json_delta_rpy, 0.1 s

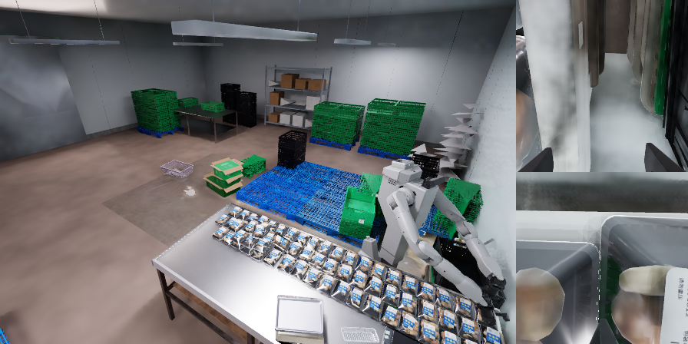R 818 -180 58, 37 25 -89, 50 -86 -3, 0. L 719 12 50, 1 -3 -100, -49 87 -3, 53. Base. Camera 966 -2040 1727, -79 42 -45, 47 88 0

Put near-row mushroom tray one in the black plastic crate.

{"left": {"position": {"x": 0.2, "y": 0.8, "z": -1.8}, "grip": 0.60}}
